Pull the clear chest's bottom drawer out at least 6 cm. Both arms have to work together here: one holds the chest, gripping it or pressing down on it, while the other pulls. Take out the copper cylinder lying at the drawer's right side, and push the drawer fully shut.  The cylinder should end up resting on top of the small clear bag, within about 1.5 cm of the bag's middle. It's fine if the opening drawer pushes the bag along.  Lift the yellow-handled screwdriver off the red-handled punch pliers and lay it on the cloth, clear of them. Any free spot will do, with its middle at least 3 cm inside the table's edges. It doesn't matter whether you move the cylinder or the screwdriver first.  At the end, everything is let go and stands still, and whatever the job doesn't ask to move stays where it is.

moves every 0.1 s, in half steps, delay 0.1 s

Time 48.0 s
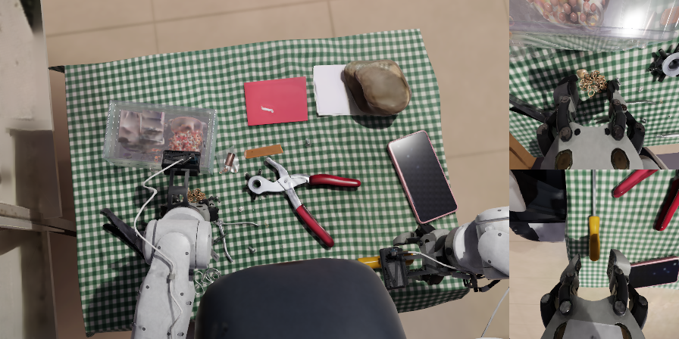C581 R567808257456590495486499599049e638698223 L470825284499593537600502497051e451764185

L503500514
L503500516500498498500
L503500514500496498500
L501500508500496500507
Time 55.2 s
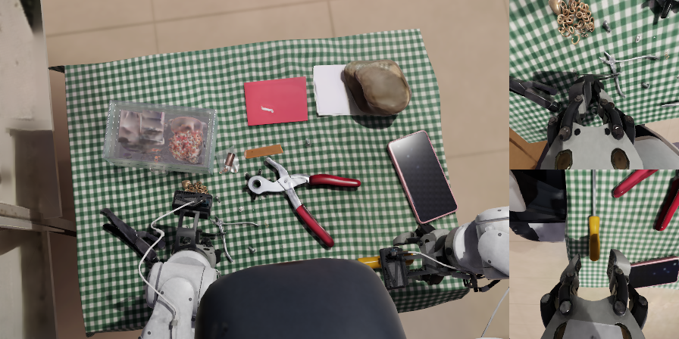C581 R567808257456590495486499599050e638698223 L474824264503594534599502488000e450759168

L501500514
L501500514
L501502516e517502511
L501502510e518500506
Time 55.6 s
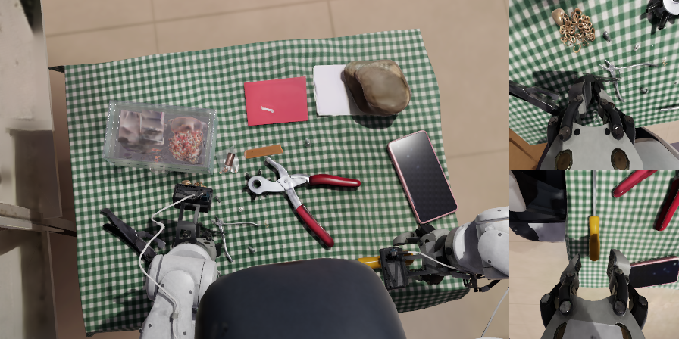C581 R567808257456590495486499599050e638698223 L474824267503594534599502487000e451760171

hold
hold
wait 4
L497480492500500500514
L493460483500500500506
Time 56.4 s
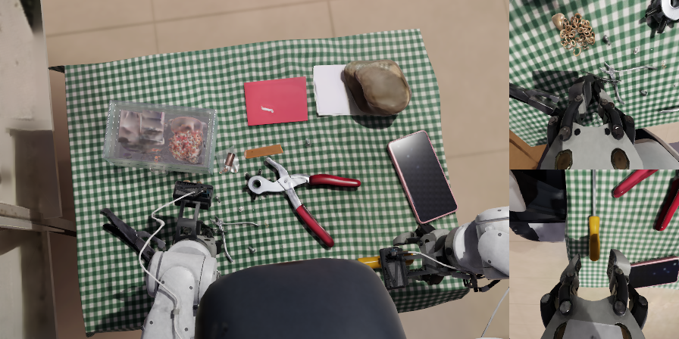C581 R567808257456590495486499599050e638698223 L474824268503594534599501488001e453760171

L477440490502500500510
L464430501502502500506
L447426510508500501518
L437426515512500499514e489496489
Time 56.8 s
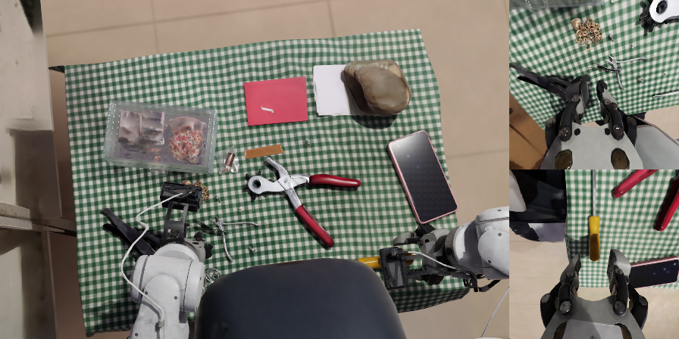C581 R567808257456590495486499599050e638698223 L467810267503593536599502487017e451759168

L425432510516500497519e484492479
L419438511520498498513
L429452506516498499513
L445462505514498499508
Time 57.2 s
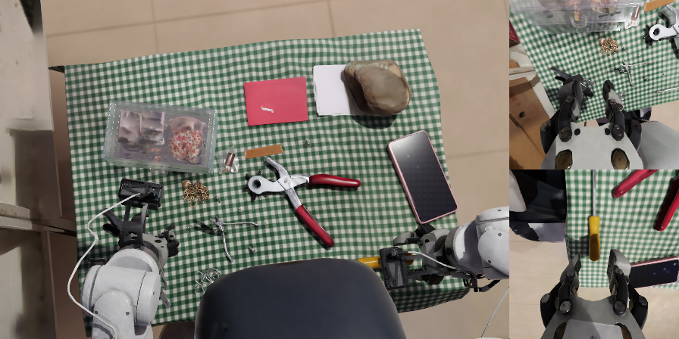C581 R567808257456590495486499599050e638698223 L453797270505588547599501487038e447758165

L470480501508498501500
L488494497
hold
hold
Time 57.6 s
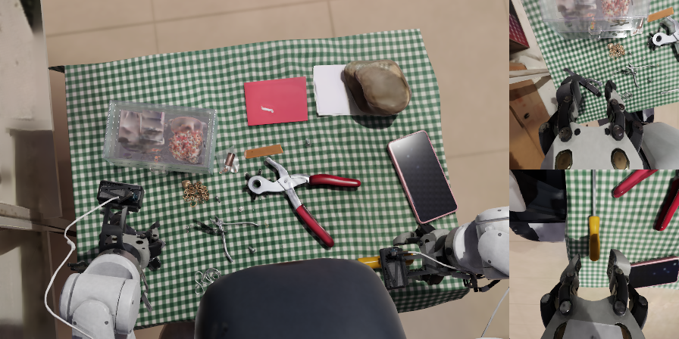C581 R567808257456590495486499599050e638698223 L449795270505586550599502488042e445757163

hold
hold
hold
hold
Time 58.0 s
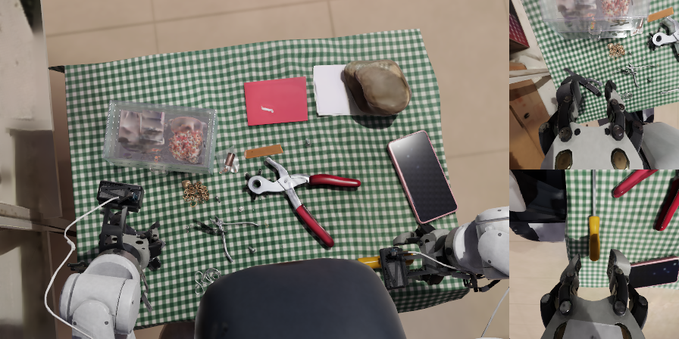C581 R567808257456590495486499599050e638698223 L449795270505586550599502488042e445757163

hold
hold
hold
hold
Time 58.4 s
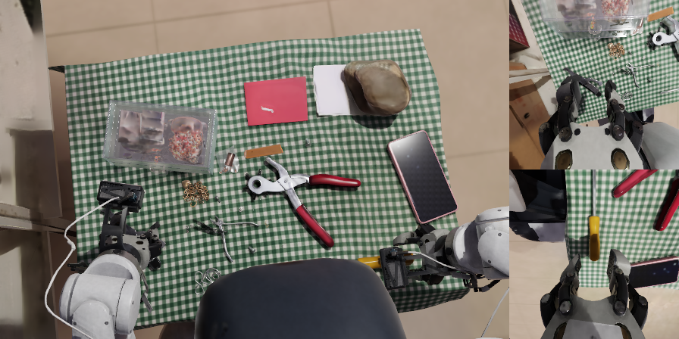C581 R567808257456590495486499599050e638698223 L449795270505586550599502488042e445757163

hold
hold
hold
hold
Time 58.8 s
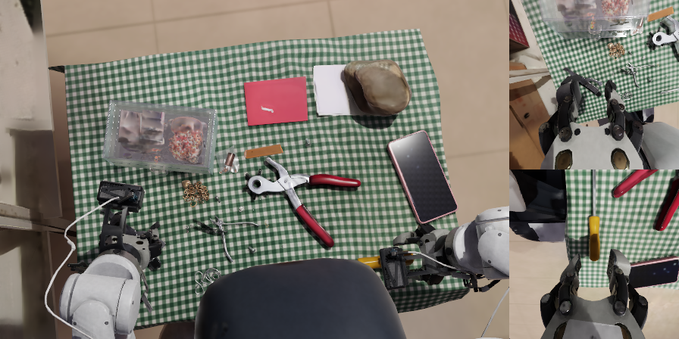C581 R567808257456590495486499599050e638698223 L449795270505586550599502488042e445757163

done
